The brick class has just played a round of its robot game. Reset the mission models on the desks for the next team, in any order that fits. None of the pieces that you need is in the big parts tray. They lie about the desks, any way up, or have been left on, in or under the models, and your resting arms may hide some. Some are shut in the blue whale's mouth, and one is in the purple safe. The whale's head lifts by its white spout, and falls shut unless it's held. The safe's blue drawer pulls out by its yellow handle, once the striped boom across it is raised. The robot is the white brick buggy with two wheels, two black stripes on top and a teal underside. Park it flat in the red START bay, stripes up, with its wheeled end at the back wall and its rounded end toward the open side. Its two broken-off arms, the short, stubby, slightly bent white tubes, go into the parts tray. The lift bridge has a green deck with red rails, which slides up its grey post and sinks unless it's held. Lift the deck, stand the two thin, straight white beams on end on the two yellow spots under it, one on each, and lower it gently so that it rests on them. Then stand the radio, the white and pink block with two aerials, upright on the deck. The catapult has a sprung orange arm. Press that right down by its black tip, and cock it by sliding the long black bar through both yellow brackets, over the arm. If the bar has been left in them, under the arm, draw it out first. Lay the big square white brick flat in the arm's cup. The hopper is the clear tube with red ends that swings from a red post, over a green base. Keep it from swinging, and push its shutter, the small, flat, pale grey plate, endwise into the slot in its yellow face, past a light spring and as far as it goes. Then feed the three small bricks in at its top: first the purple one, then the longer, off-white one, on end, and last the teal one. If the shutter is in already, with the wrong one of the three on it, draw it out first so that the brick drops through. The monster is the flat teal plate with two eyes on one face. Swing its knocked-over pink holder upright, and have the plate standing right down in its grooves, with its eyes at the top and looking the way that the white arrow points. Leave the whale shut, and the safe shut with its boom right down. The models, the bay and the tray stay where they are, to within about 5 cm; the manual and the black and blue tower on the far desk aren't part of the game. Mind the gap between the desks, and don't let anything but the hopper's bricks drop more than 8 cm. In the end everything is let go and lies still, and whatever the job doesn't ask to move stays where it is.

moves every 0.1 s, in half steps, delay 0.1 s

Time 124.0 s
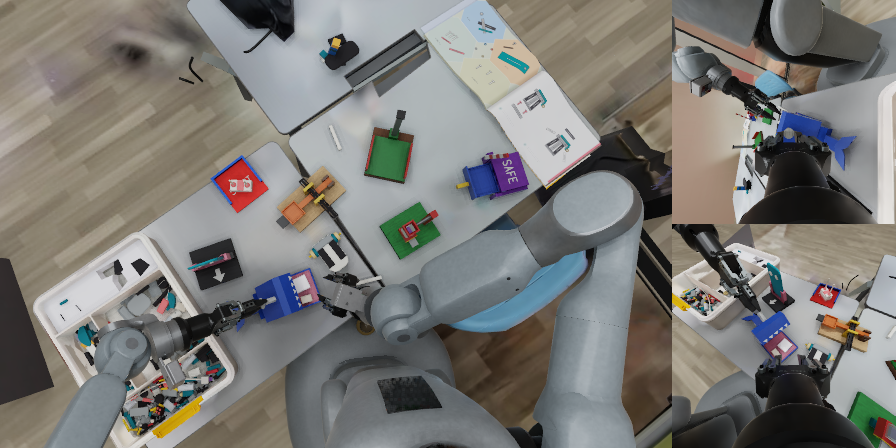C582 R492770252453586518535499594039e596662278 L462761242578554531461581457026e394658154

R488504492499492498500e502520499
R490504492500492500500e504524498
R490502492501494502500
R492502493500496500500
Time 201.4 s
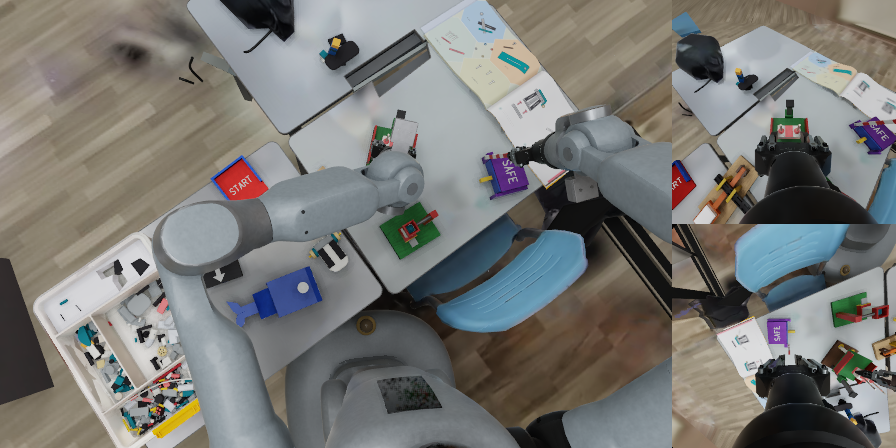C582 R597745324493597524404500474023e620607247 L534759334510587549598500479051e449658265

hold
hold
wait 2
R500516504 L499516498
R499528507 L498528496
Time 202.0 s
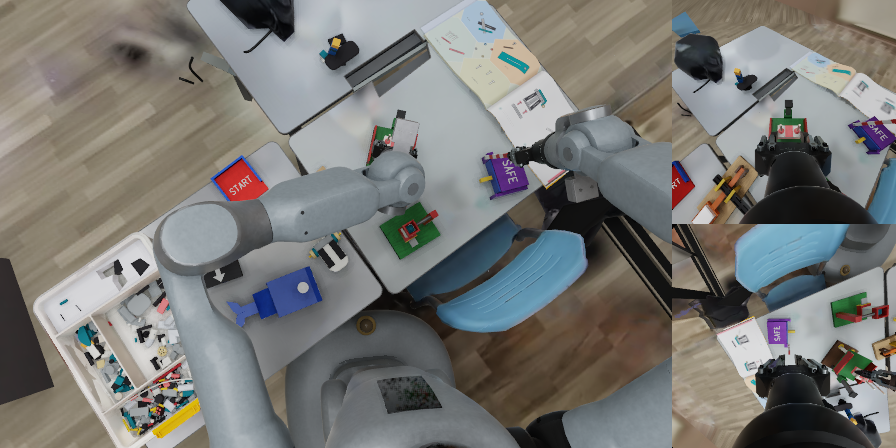C582 R597746324493597525404500474023e620607247 L534759334510587549598500479051e449660265

R497528503 L499528494501500502490
R498520505 L504518498
R498518505 L504514498e495526498
R498518505 L500514500e492528497
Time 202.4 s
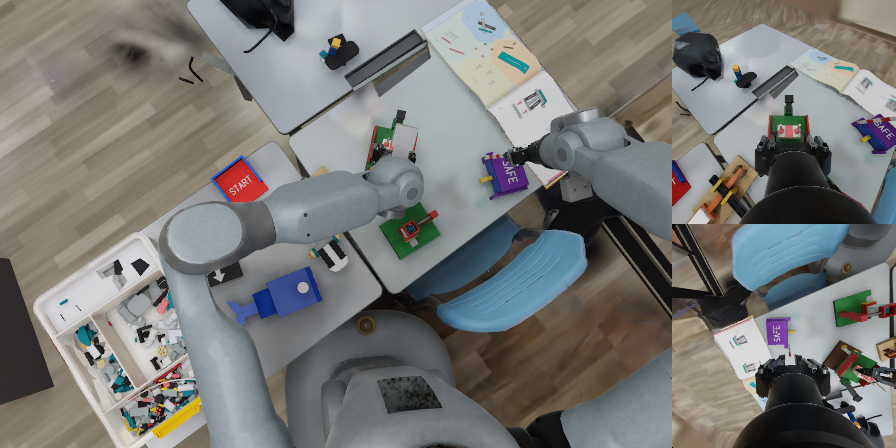C582 R597750325493597525403500474023e619610250 L534763334510587549598501479051e450663265

R497514503 L499510498
R499512503 L501504502
R499512503 L500506500
R499512503 L502508499
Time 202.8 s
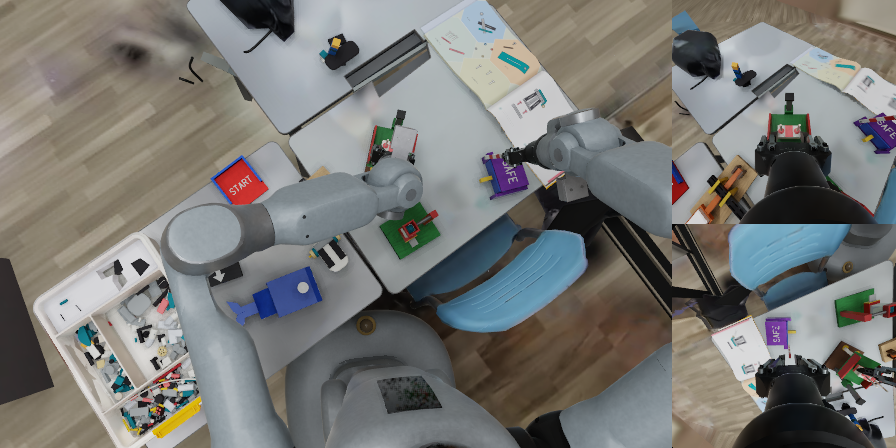C582 R597753326493597524403500474023e619611252 L534765334509587549598501479051e449666265

R498512505 L502510499
R500510504 L502510499
R499506503 L504506498
L504502498e497510497
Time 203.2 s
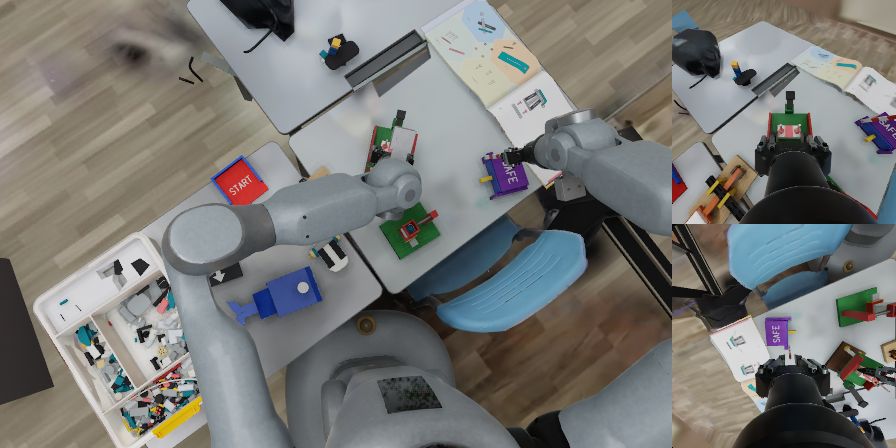C582 R597755326493597524403500474023e619613253 L534767334509587549598501479051e449667264

L502500499500502500516e495508498
L500500500499500498516
L502500499501500497514
L502500499500500500505
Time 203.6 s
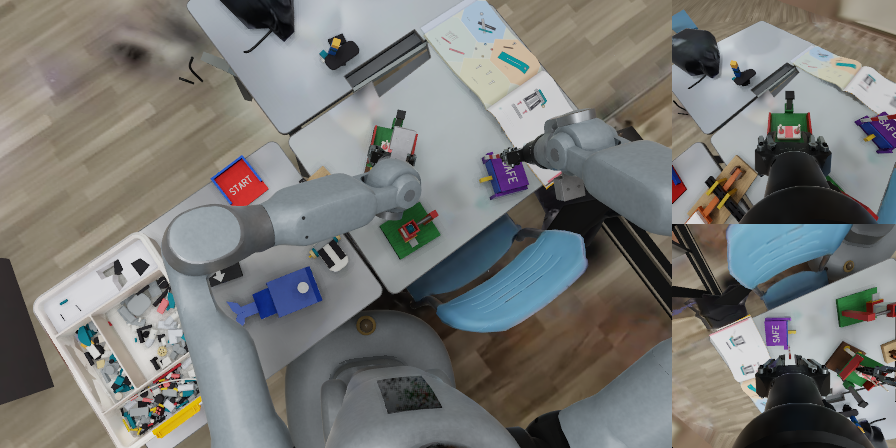C582 R597755326493597524403500474023e619613253 L534767334510586549598501479064e449668264

L503502497
L504500498
hold
hold
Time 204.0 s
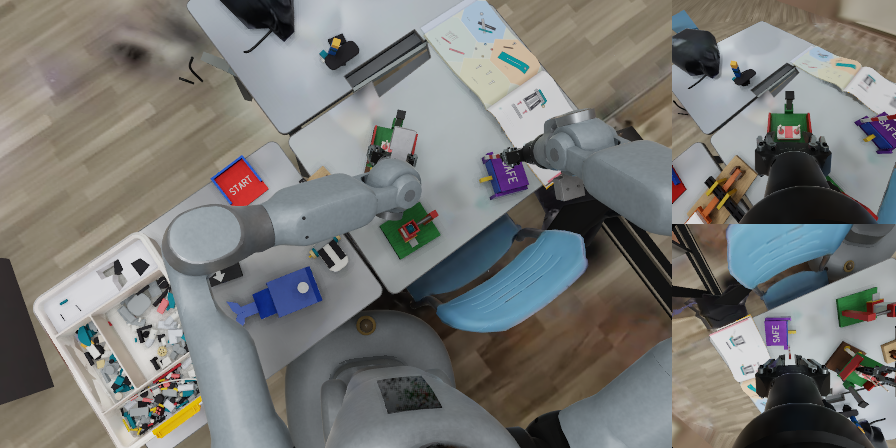C582 R597755327493597524404500474023e619613253 L534767334510587549598501479067e449668264

hold
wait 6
R500500500500500500495 L498472490
R500500500500500500495 L493444481499498498500
R500500500500500500495 L498440481
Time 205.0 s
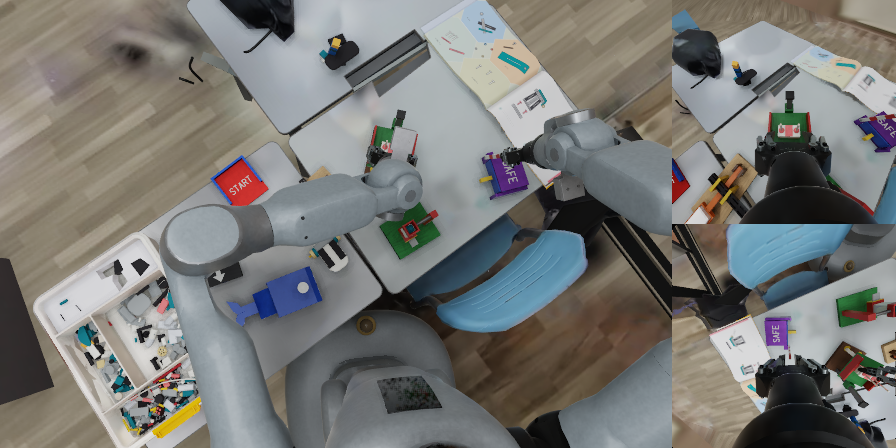C582 R597755327493597524404500474021e619613253 L533763332509587549598501480067e448667264

R500500500500500500495 L486468460497490499500
R500500500500500500495 L472486440495480498500
R500500500500500500495 L473490437492480497500
R500500500500500500495 L474492439492480497500
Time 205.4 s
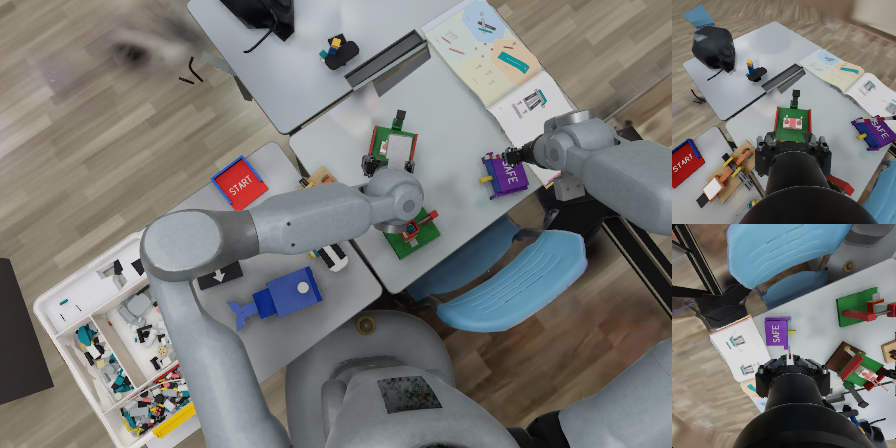C582 R597755327493597524404500474014e619613253 L529757324505588547599500490067e443663262

R500500500500500500495 L472496438494476496500e475510489
R500500500500500500495 L472500438492478497500e477510489
R500500500500500500495 L473504436492478497500
R500500500500500500495 L469500437492476497500
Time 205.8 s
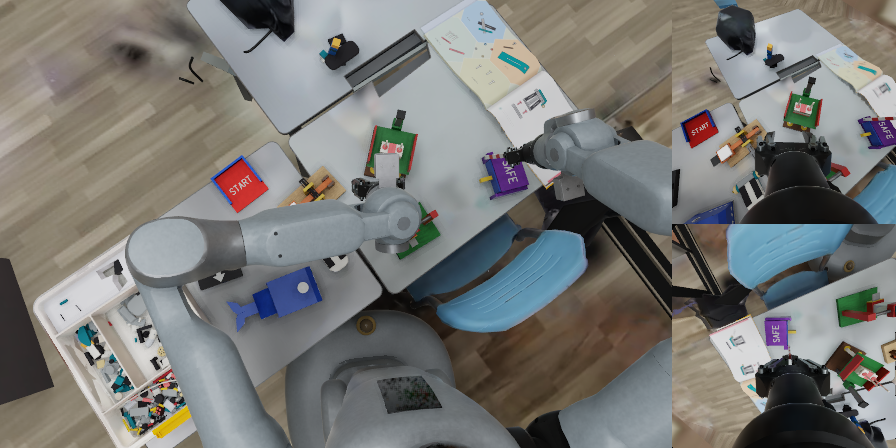C582 R597755327493597524404500474006e619613253 L522756312498590543600498508067e438664260

R500500500500500500495 L471502436492478497500
L472502438492478497506
L469508433492478497506e482490490
R500500500500500500509 L472508438492478497500e485488491
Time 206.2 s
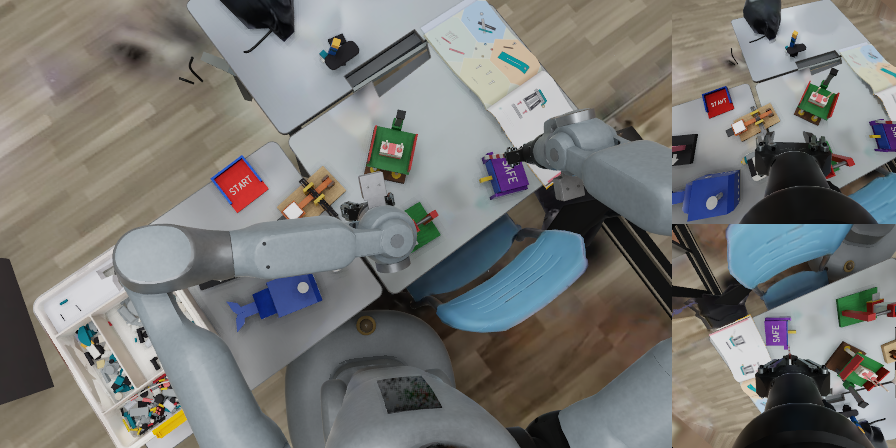C582 R597755327493597524404500474005e619613253 L515756300493593537597497526070e434665258

L471514441493478499500
L468522440493478499500
L466528436490478498500
R504504489504500500500 L469536442492478497500
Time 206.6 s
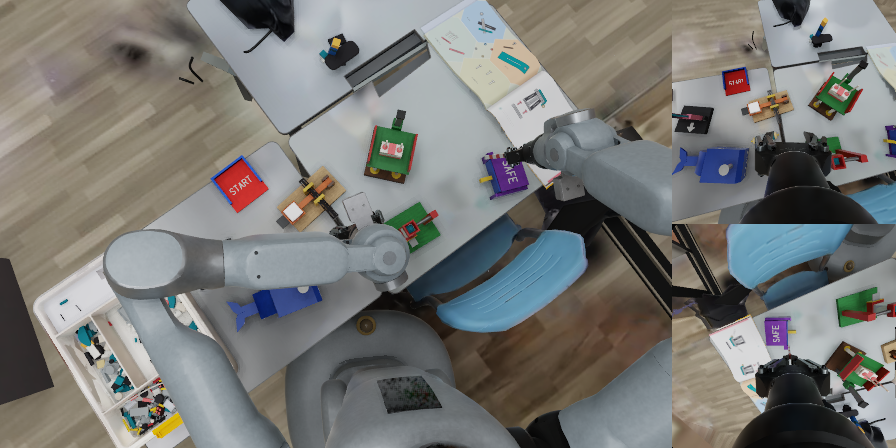C582 R597755327493597524404500474005e619613253 L509759288488594531591498542072e431665256

R506508480507500501500 L473546446495480498500
R509512467506500504500 L473552446493482499500e490520492
R508510474 L484532465496490500500e494506496
R508516470503500503500 L485536472497490499500
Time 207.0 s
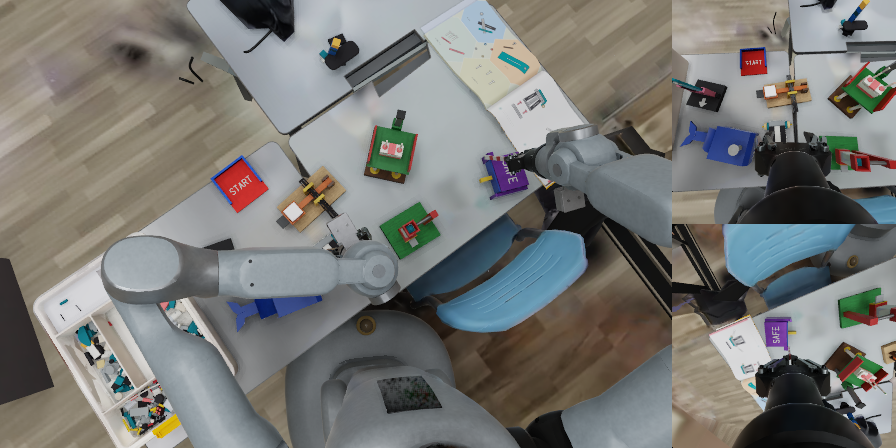C582 R598756324492595529404500473005e623613250 L503768277485596524584499555072e428670254

R509518467510500502500 L485552467497488497500
R512526455510502502500e555520470 L479564459493486499500
R510520465e548522476 L486540475497490499500
R508528465509502505500 L493516494
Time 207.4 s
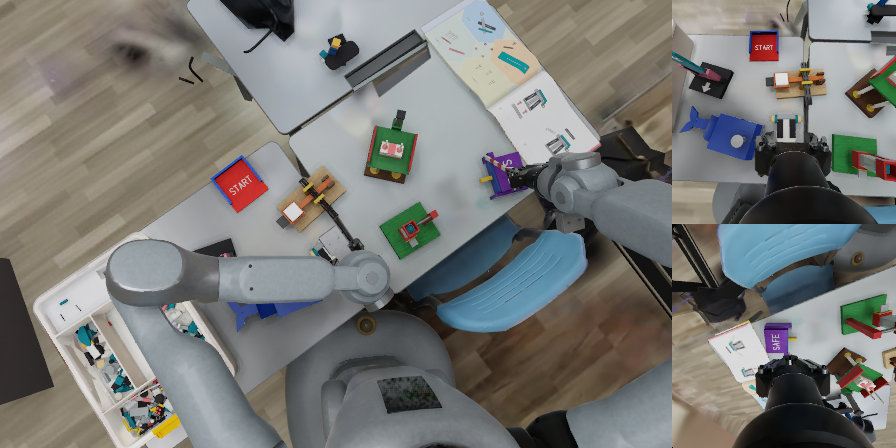C582 R599760318491593535404501473005e629615247 L500778271484597520579500561072e427675252

R510540460518500505500
R511538457509502505500
R510544460508502503500e545546484
R506548471515500504500e552562483
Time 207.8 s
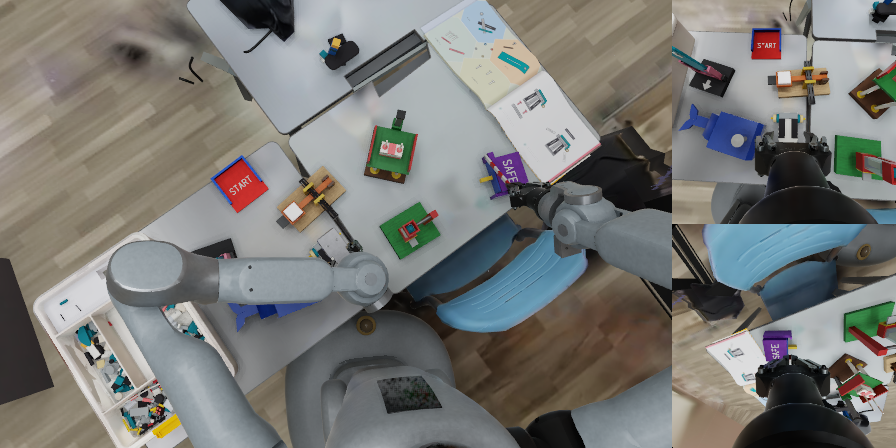C582 R601766312488589545404501473005e637621244 L499779271484597520578500562072e427676252

R506546469507502506500
R503538479506502504500
R502536486508500503500
R503536483508500503500e527546492
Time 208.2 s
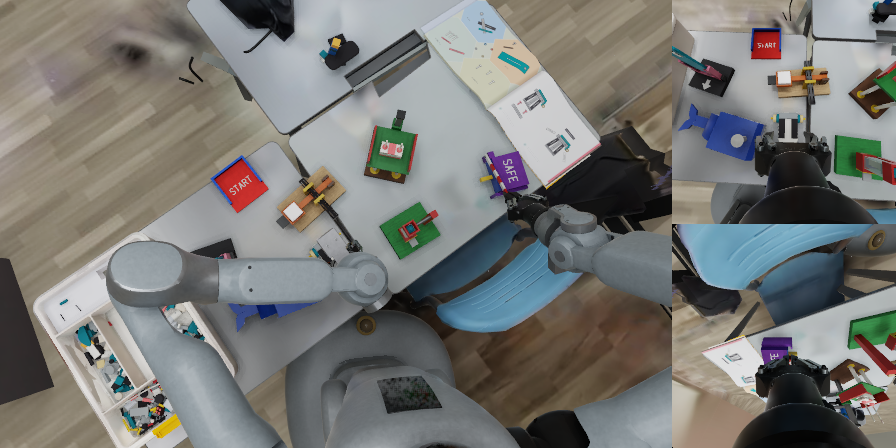C582 R602774309486584552404501473005e644631242 L499779271484597520578500562072e426676252

R501528488505500502500e527542487
R500524491503502503500
R500518496
R500516496503500503500
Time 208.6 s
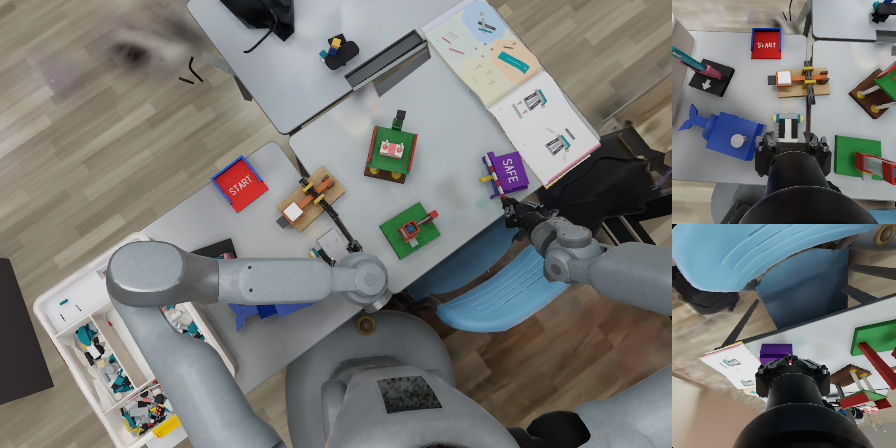C582 R602779307485582555404501473005e647637242 L499779271484597520578499562072e426676252

R498512496
R498512496503500501500
R499510498e510518493
R499510498503500501500e510518493
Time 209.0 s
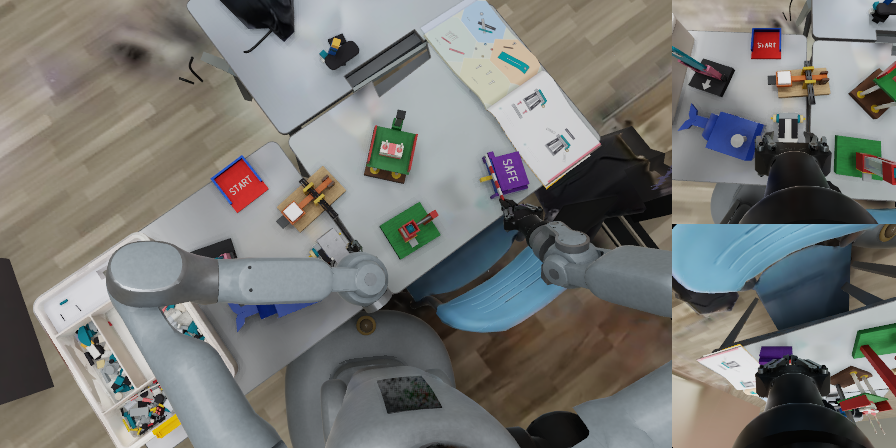C582 R603782307484580558404500473005e648640242 L499779271484597520578499562072e426676252

R499510498
R499508498
hold
hold
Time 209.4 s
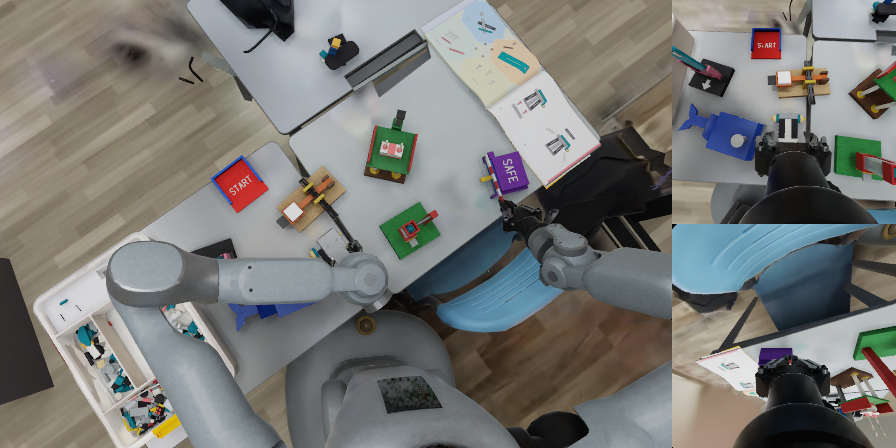C582 R603783306484579559404500473005e649643242 L499779271484597520578499562072e426676252

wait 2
R499504498503500503500
R498508501508500503500
R498510501510500502500
R498510501508500503500
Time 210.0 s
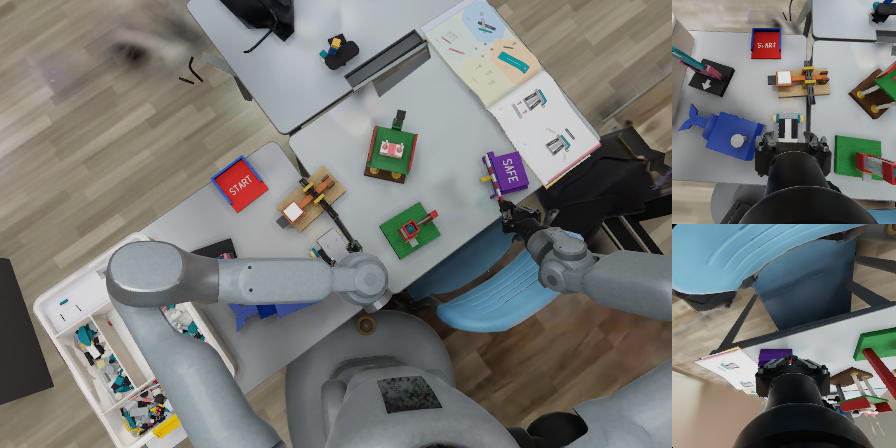C582 R603784307483577562404500473005e649645242 L499779271484597520578499562072e426676252

R499506498
Re509508491
Re507506492
hold
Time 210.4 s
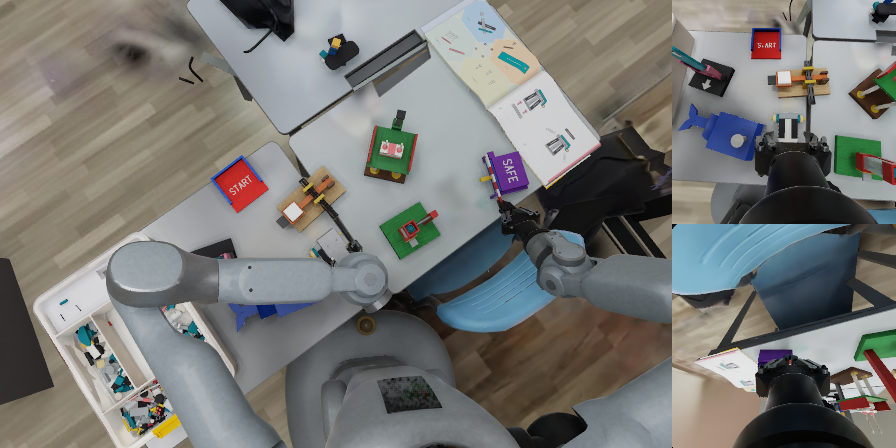C582 R602785307482575564404500473005e650647242 L499779271484597520578499562072e426676252

hold
hold
R499500498500500500519 L495524503498502501500
R499500498500500500519 L492550506
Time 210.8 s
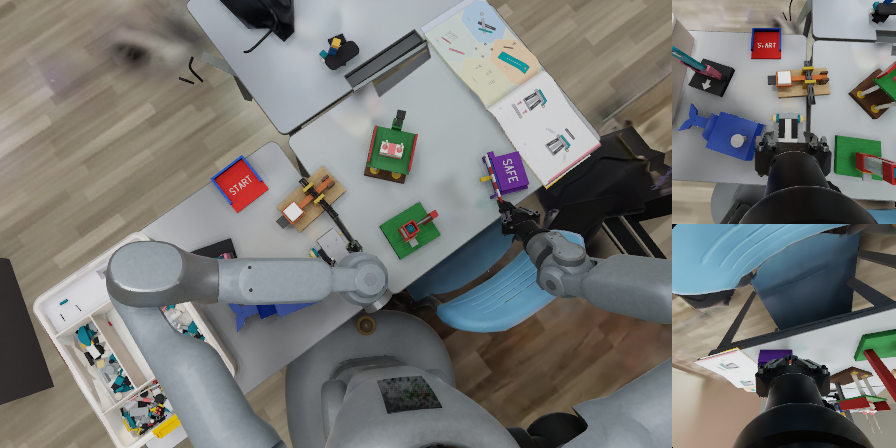C582 R602785307482575564404500473007e650647242 L499779271485597520579499562072e426676252

R500500500500500500513 L487556506
L491548509
Re510508489 L496526506
Re510508489 L498508501
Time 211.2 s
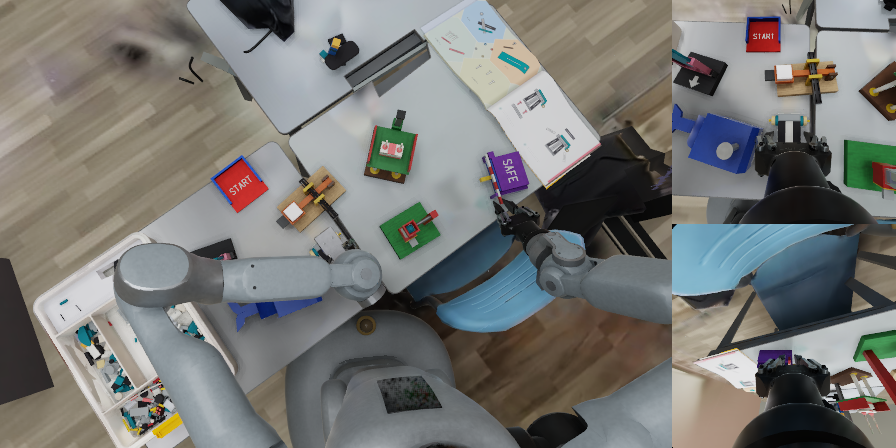C582 R602786306482575563404500473023e650647241 L497789272484597520579500562072e427681251

R505476491 L503500501500502500460
R508454479 L503500501500502500460
R505438478495502498500 L500500500500500500460
R503430483488502497500 L500500500500500500460e505490506
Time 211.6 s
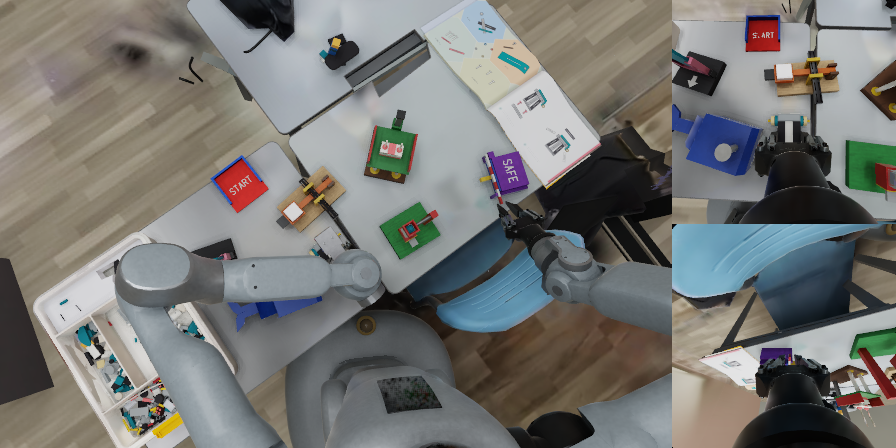C582 R603782304482575563404500473023e654646235 L497790273484597520579500561051e427681251

R497444499493500499500e520470442 L500500500500500500460e505490506
R499442503486500498500e508462455 L493456503500500500460
R503432497475502494500 L484410509
R497408512476498491500 L469396528
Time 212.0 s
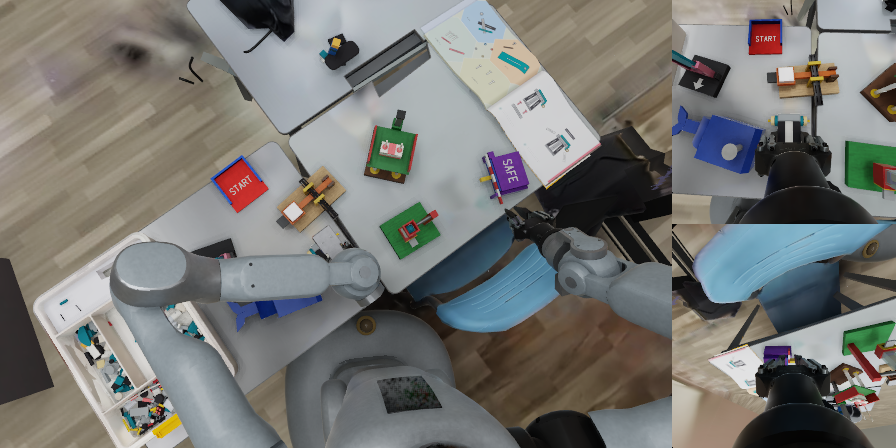C582 R604770299486585551403499474023e656635225 L496784273484597519579501562052e425677250

R498414505472498491500 L451410533
R501446511487498495500e492470486 L442442537
R500476520e515512480 L446464540
L443476539
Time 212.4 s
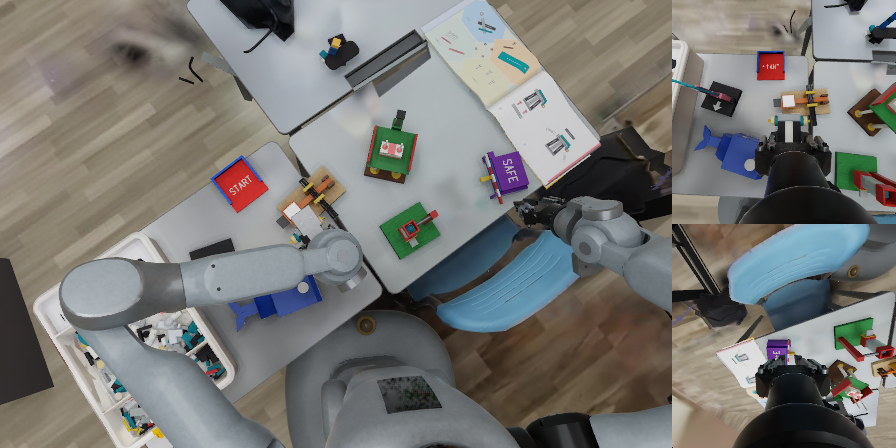C582 R604757300489592538404500473023e651622223 L486769280485597520579500561052e416666244

R498494505 L467484528e478502477
R502496504 L465494529e481508478
R502496504e520526482 L453500532
Re524532480 L440498547
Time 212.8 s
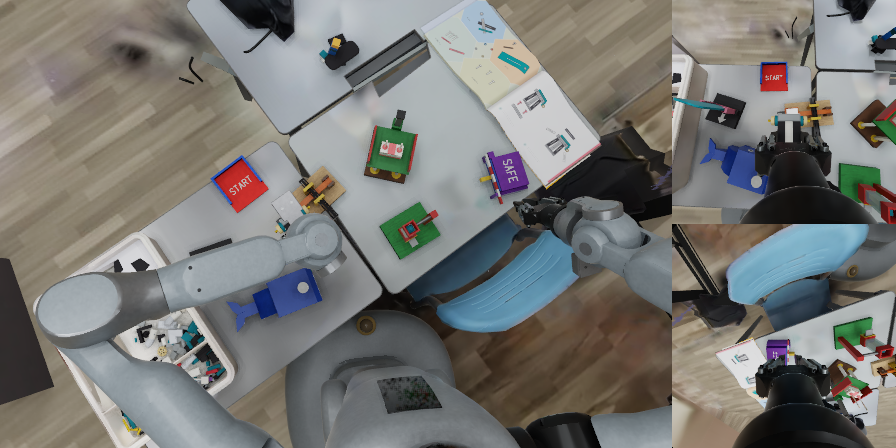C582 R604757300489592538404500473023e652624222 L478767286485597519579500561052e411665238

R498496505 L461496531
R499494507 L461498531
R500496504 L454502539
R500496504e516526486 L438502546
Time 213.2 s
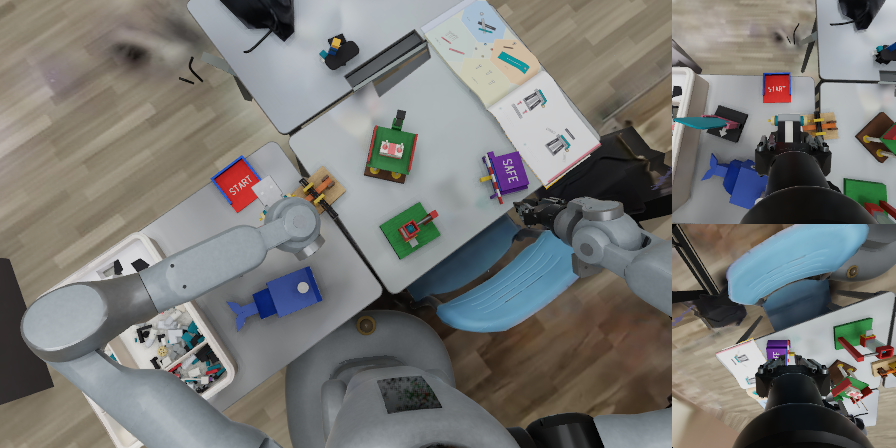C582 R604757300489592538404500473023e655628220 L469767294485597520579500561052e407665234

R502496504e520532482 L459500530
R498496505 L461506529e493514490
R499494507 L453512537501498502490e494518492
R500496504 L441516545
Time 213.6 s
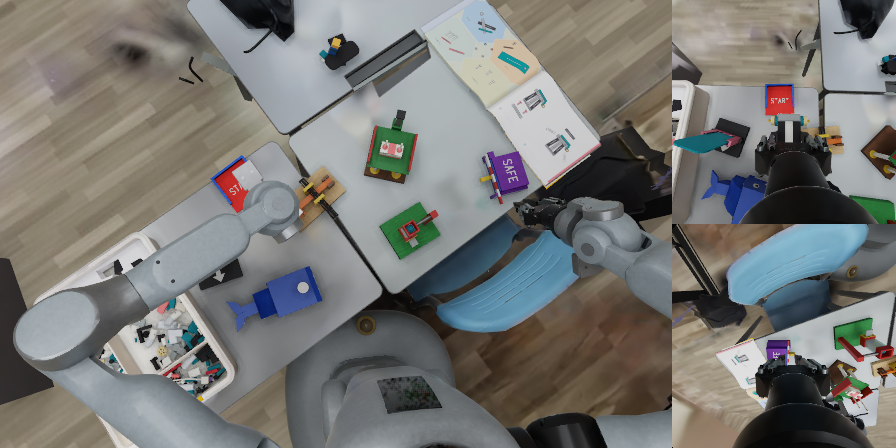C582 R604757300489592538404500473023e657632217 L461767300485597520579500561052e405665232

Re509516491 L464508532
Re509518491 L462514528
R498496505 L457526535
R500494504 L447530538
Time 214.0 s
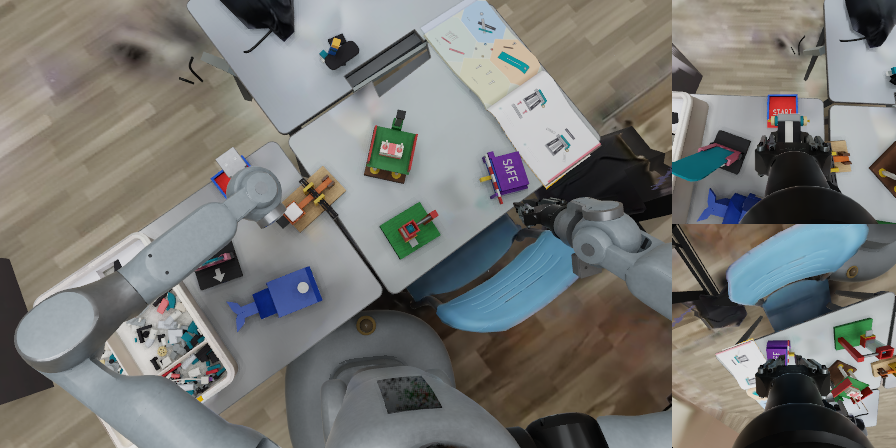C582 R604757300489592538404500473023e659634216 L452770307484597520579500562052e405667231

R502496504 L463520526
L472518521
L479520521
Re505512496 L477520517
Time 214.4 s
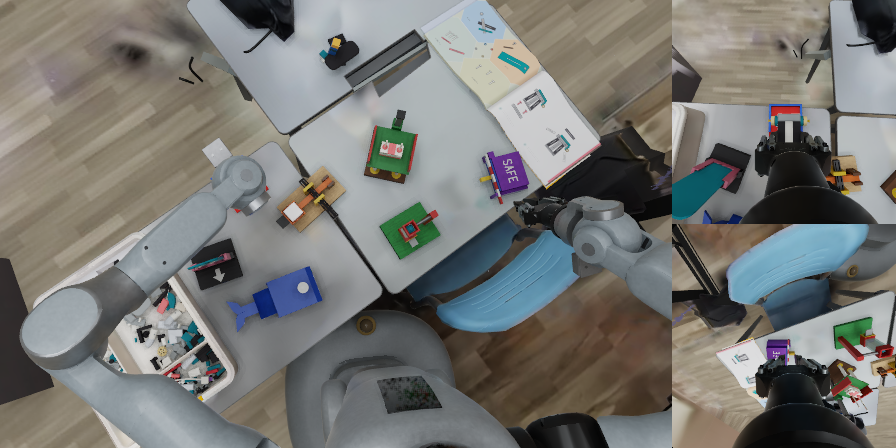C582 R604757300489592538404500473023e659634216 L443776313484597520578500562052e405668231

Re506512495 L483516515
R500498504 L485514511
R500496504 L488510508
R500498504 L491508509
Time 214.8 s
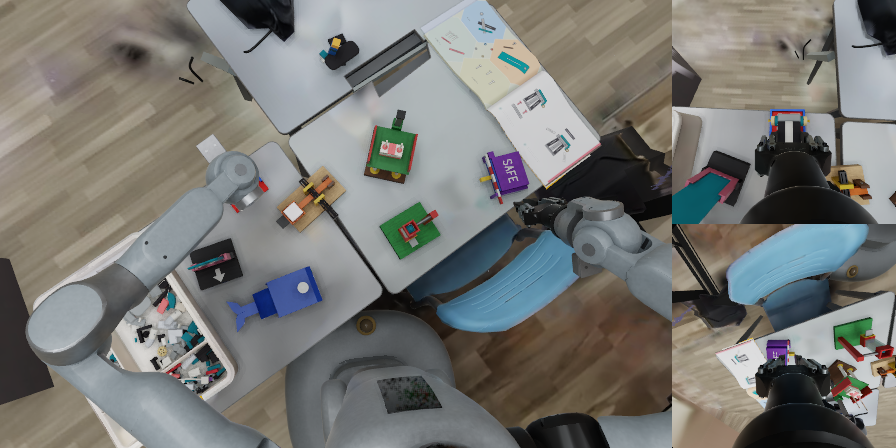C582 R604757300489592538404500473023e659636215 L440779316484597520578500562052e406670232

L493508508e502512499
L494508505e502512499
L494504505
L493502508
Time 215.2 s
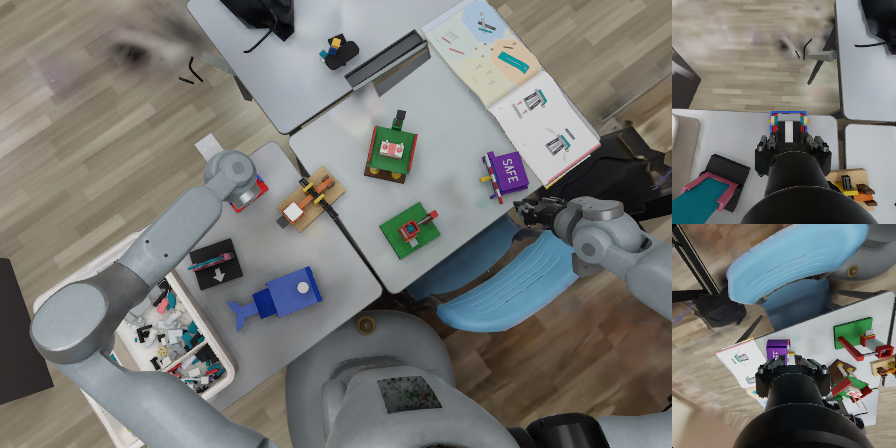C582 R604757300489592538404500473023e659636216 L438781317483597520578501562052e406671232

L496504506
L500502504
hold
hold
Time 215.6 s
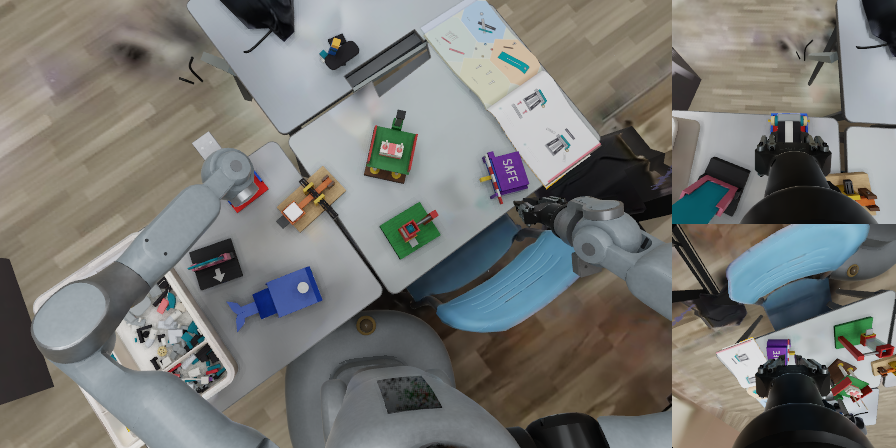C582 R604757300489592539404500473023e659636216 L437781318483597520578501563052e407672233

hold
L504514500499500498490
L506528499497500497490
L501528497
L500520500
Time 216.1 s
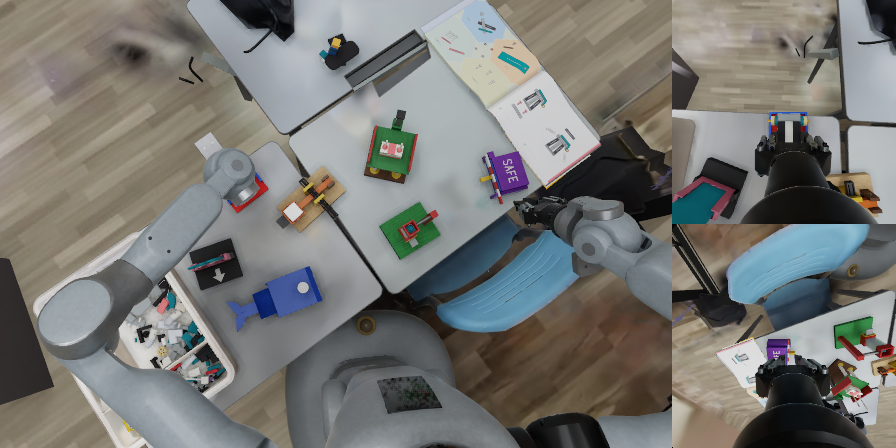C582 R604757300489592539404500473023e659636216 L438785318485597519578500562052e408673234

L499518498
L499518498
L497510499
hold
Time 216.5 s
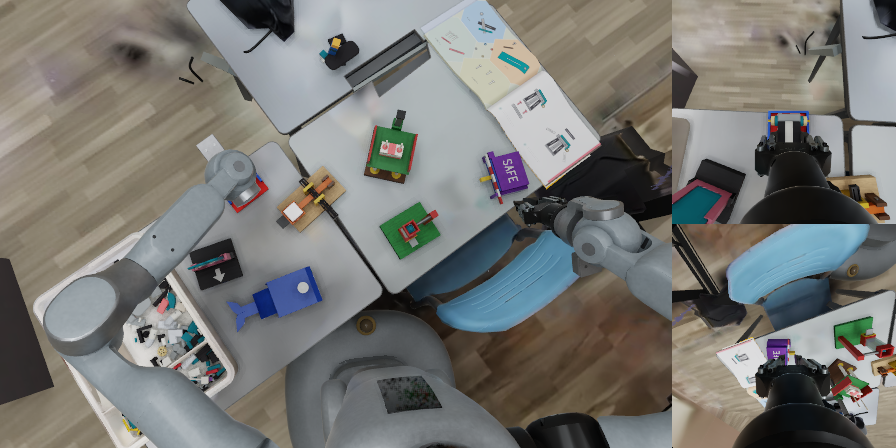C582 R604757300489592539404500473023e659636216 L438788318485597518578500562052e408674234

L500500500500500500517
L500500500500500500517
L500500500500500500515
L500500500500500500505
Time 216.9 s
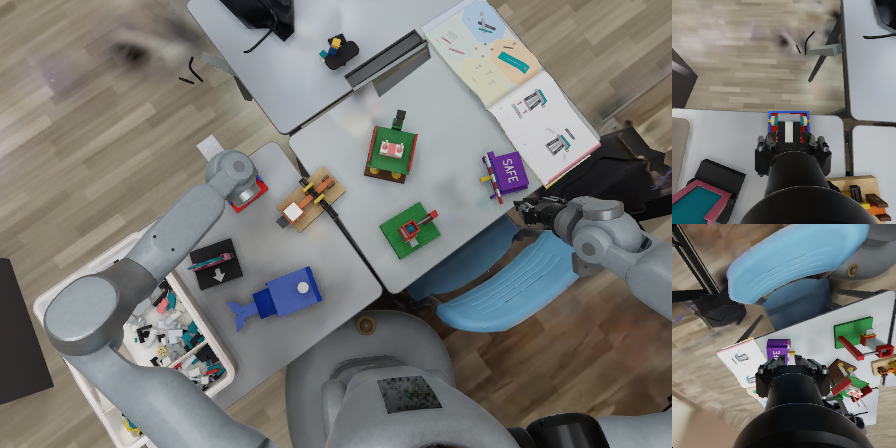C582 R604757300489592539404500473023e659636216 L438788318485597518578501562065e408675234

hold
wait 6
L503478497
L506456493
L510442493
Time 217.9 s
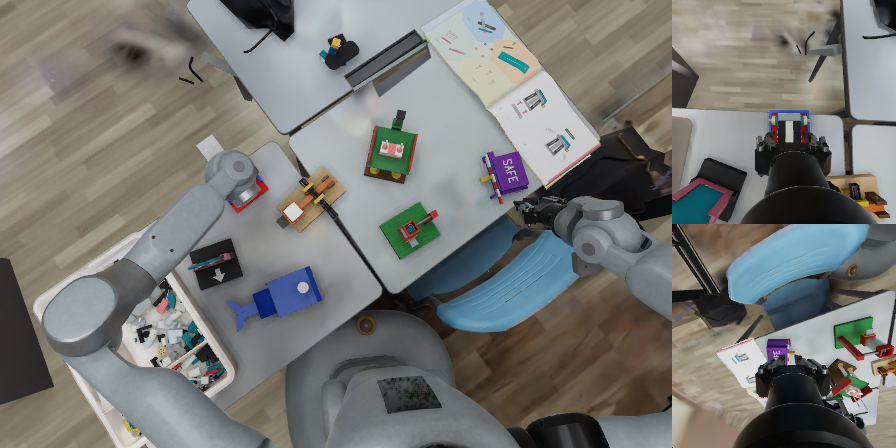C582 R604757300489592539404500473023e659636216 L438787317484597518578501562068e408674234

L511440491
L511430491
L510418493
L511412495
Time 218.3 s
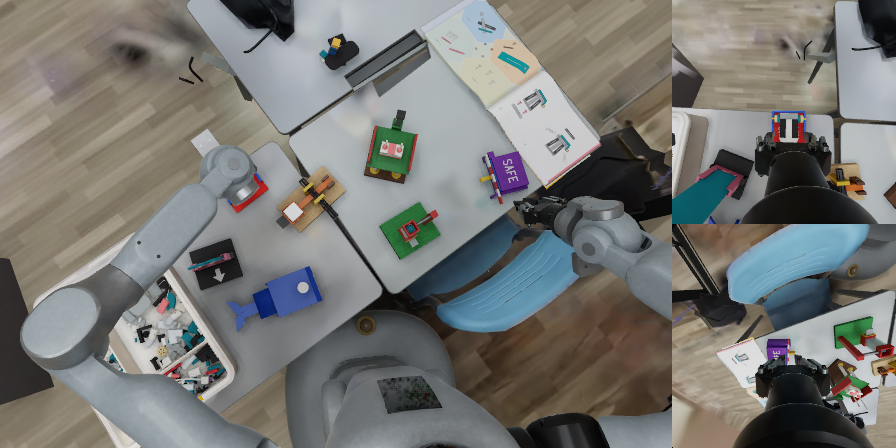C582 R604757300489592539404500473023e659636216 L439772316484597518578501563068e405668231

L508412494
L505448496
L504484498
L502502495
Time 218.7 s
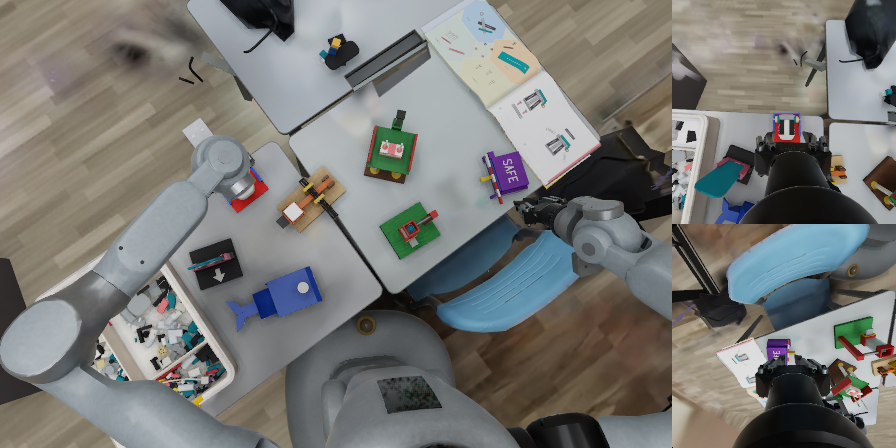C582 R604757300489592539404500473023e659636216 L441759316485597519578500562068e403663228

L500502496
L500502496
L500502496
L500502496
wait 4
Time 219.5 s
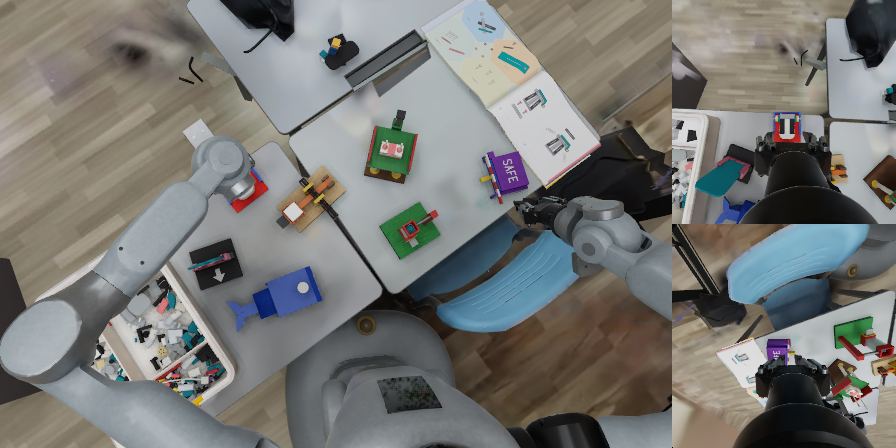C582 R604757300489592539404500473023e659636216 L441759315485597518578500562068e403663228

hold
hold
hold
hold
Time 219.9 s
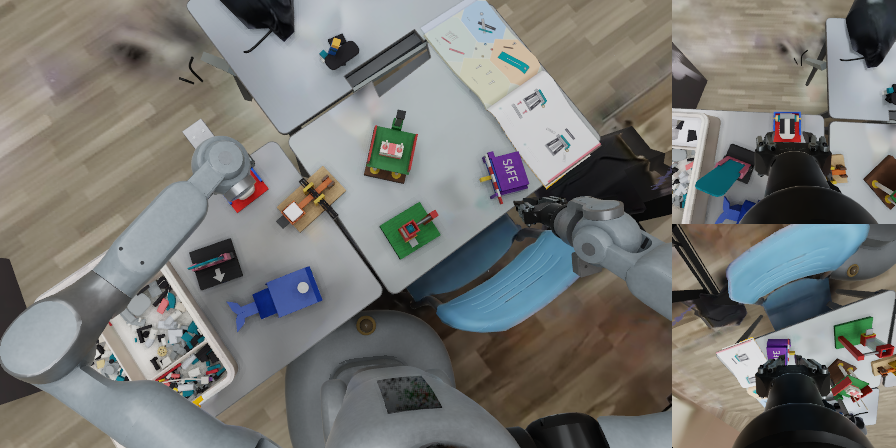C582 R604757300489592539404500473023e659636216 L441759315485597518578500562068e403663228

hold
hold
hold
hold
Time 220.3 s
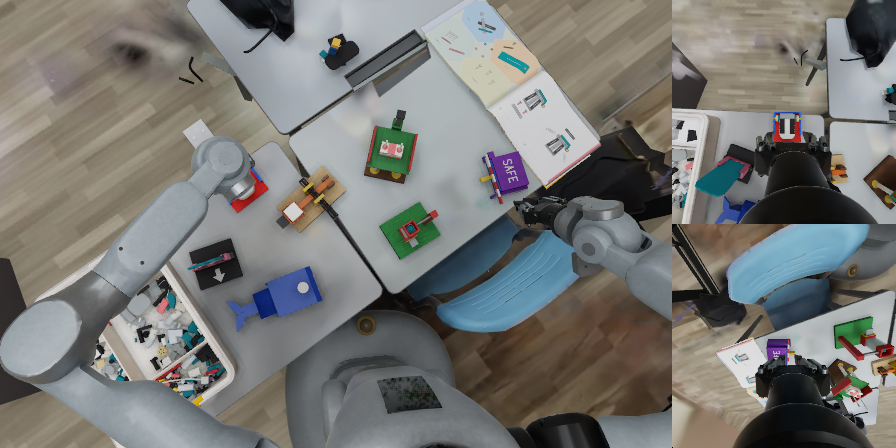C582 R604757300489592539404500473023e659636216 L441759315485597518578500562068e403663228

hold
hold
hold
hold
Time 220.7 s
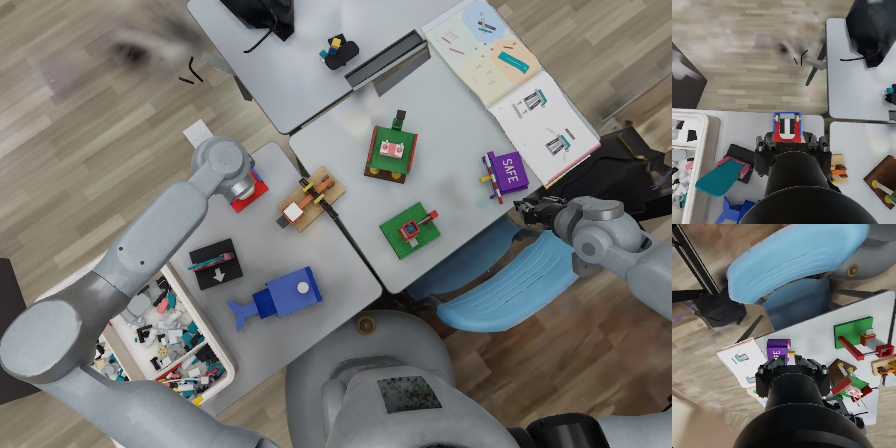C582 R604757300489592539404500473023e659636216 L441759315485597518578500562068e403663228

done
